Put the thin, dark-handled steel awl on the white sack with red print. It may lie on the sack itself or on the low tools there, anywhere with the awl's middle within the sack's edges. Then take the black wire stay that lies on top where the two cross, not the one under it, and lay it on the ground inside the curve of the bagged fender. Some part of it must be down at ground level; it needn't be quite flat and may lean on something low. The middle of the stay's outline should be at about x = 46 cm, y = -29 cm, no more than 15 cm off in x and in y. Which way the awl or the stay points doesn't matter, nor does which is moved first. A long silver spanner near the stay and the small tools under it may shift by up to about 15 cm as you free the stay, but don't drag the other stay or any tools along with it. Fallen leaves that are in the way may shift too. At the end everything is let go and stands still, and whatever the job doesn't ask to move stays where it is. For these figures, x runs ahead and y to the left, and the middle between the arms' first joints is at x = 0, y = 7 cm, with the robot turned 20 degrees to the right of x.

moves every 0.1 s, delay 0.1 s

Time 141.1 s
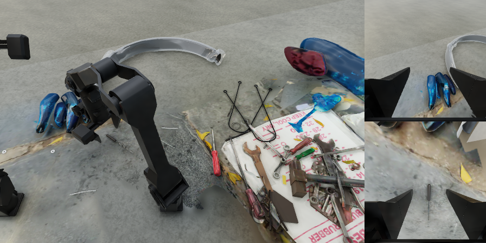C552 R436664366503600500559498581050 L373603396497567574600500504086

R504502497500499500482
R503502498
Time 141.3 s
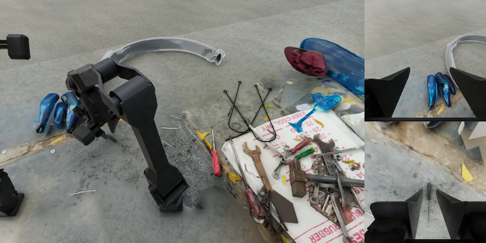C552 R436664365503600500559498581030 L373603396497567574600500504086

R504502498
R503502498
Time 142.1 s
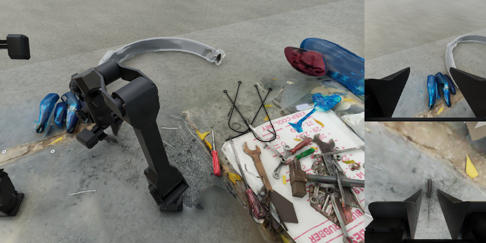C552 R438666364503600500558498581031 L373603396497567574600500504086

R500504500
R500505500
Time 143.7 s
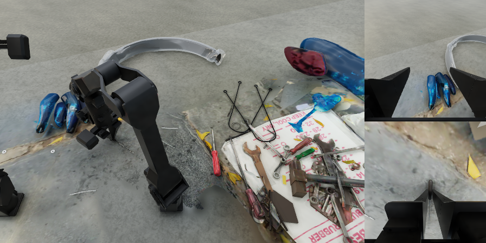C552 R438666364503600500558498581007 L373603396497567574600500504086

R508466501
R517459501
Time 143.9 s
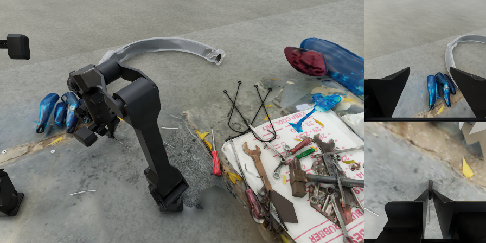C552 R439660364503600500559498581007 L373603396497567574600500504086

R529461502
R537466501
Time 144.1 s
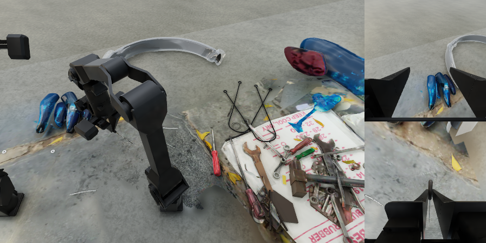C552 R442653364503600500559499581007 L373603396497567574600500504086

R524481501
R508494500
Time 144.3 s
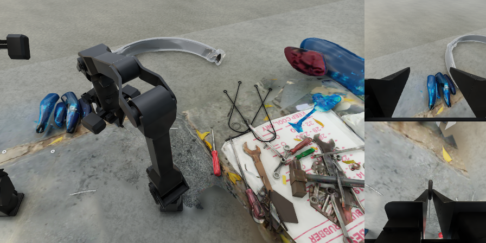C552 R449647364503600499558499581007 L373603396497567574600500504086

hold
hold
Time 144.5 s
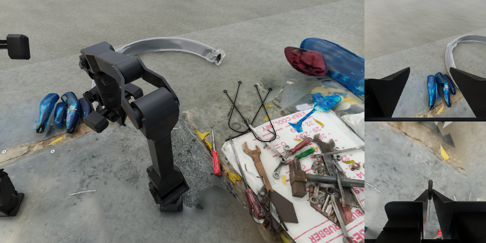C552 R450647365503600500558498581007 L373603396497567574600500504086

hold
R501500501500502500494
R502499505500505501494
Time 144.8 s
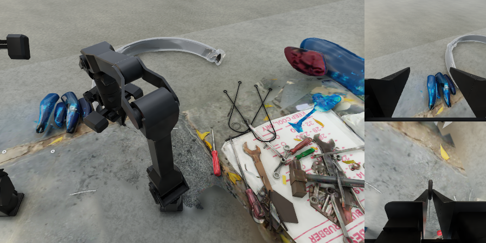C552 R450647365503600500559498581007 L373603396497567574600500504086

R505499510500510501494
R509499517500515500494
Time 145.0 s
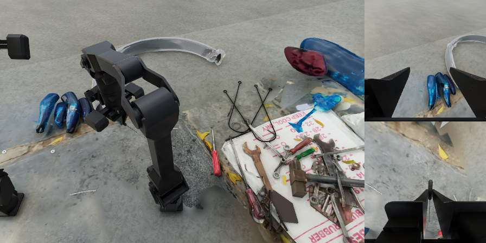C552 R451646366503600500562499579007 L373603396497567574600500504086

R513498522500520500494
R516498526501525500494
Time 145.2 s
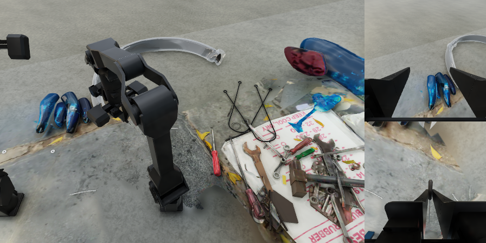C552 R453646369502600499570499571007 L373603396497567574600500504086

R520498529500529500494
R526499532500532500494
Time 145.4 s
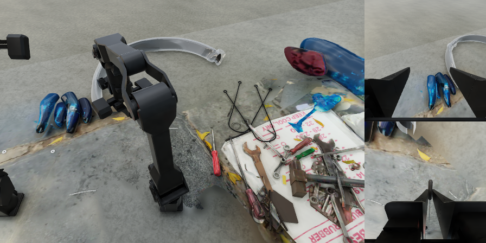C552 R457646376502600499585498553007 L373603396497567574600500504086

R532499534500536500494
R537499535500539500494
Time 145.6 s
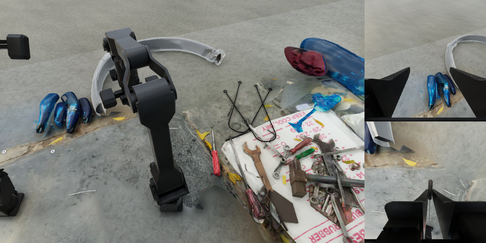C552 R462646381503600499593498537007 L373603396497567574600500504086

R543499536500542500494
R550501535500544500494
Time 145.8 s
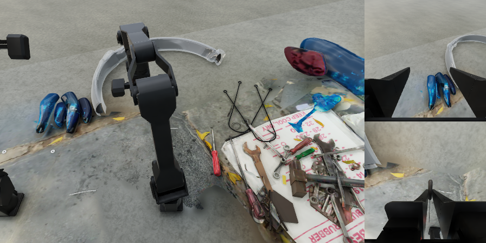C552 R469646388503600498600498509007 L373603396497567574600500504086

R556502533500546500494
R562503529500547500494
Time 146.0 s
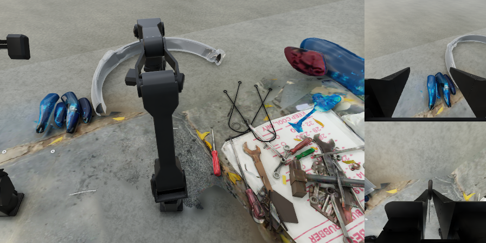C552 R480646395502600497598497478007 L373603396497567574600500504086

R567503525500549500494
R572504519500550500494
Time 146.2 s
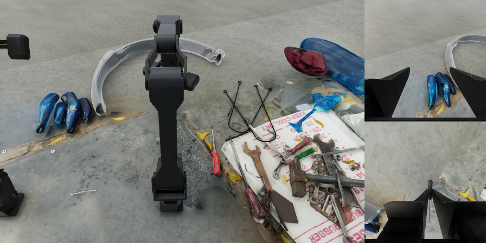C552 R492647401502600496585497447007 L373603396497567574600500504086

R576506513500550500494
R578507506500550500494
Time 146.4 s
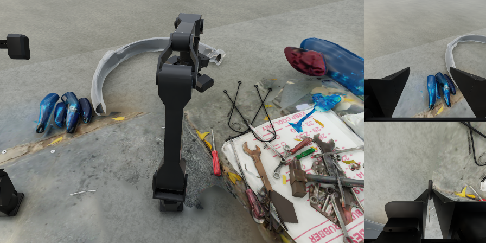C552 R507648405501600496562496421007 L373603396497567574600500504086

R580507499500550500494
R579508492500549500494
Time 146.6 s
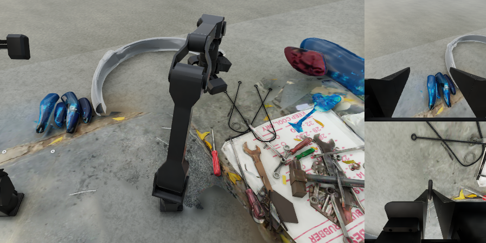C552 R523650406500600495531496405007 L373603396497567574600500504086

R578509486500548500494
R576509480500547500494
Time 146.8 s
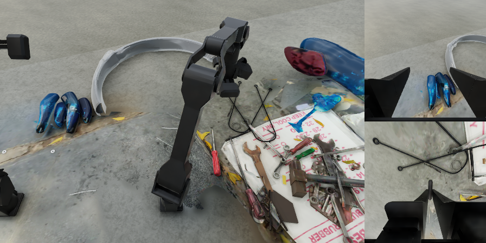C552 R538652404499600495497495400007 L373603396497567574600500504086

R573510474500545500494
R568510469500543500494
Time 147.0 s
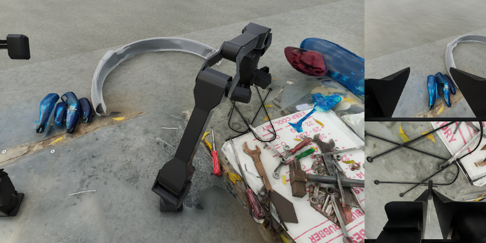C552 R554654400498600495465495406007 L373603396497567574600500504086

R562509465500540500494
R555509464500538500494
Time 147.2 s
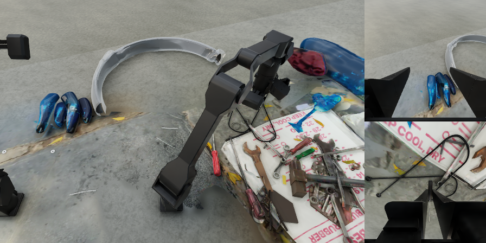C552 R567656393497600496439495421007 L373603396497567574600500504086

R550509464500535499494
R543509465500531500494
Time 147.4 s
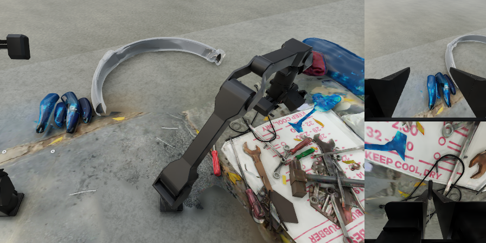C552 R578658386496600496421495439007 L373603396497567574600500504086

R536508467500526500494
R529506470500522500494
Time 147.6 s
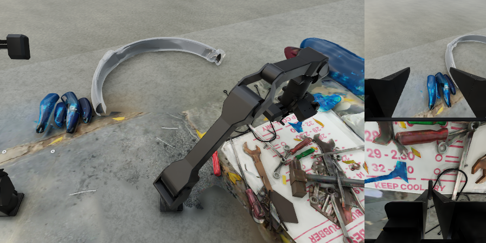C552 R586660379496600497410495457007 L373603396497567574600500504086

R523505476500518500494
R516504483500513500494
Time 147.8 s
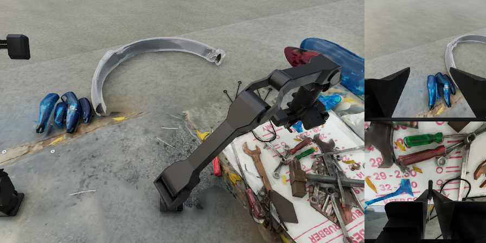C552 R591662374495600497405495470007 L373603396497567574600500504086

R509502489500508500494
R503501496500503500494
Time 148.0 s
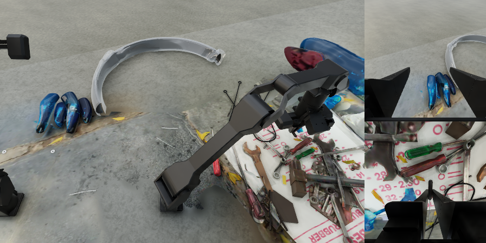C552 R594662371495600497403494478007 L373603396497567574600500504086

hold
hold
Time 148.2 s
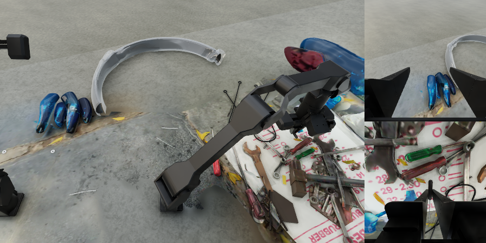C552 R595662370495600497402495479007 L373603396497567574600500504086

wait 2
R499500501
R497501502
R496502503
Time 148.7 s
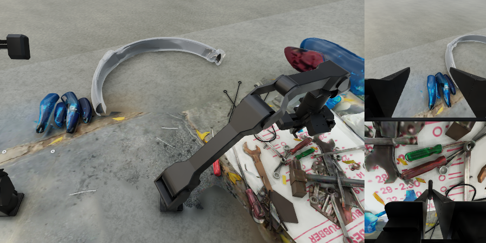C552 R594663370495600497402494479006 L373603396497567574600500504086

R496501503
R497501502
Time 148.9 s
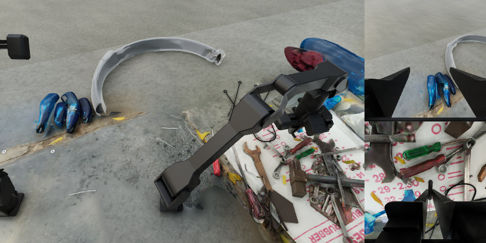C552 R593663371495600497402494479006 L373603396497567574600500504086

R497501502
R497501503
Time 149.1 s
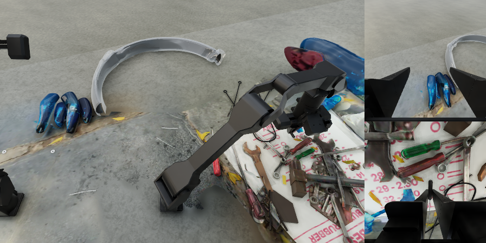C552 R593664371495600497402494479006 L373603396497567574600500504086

R497501502
R497501502
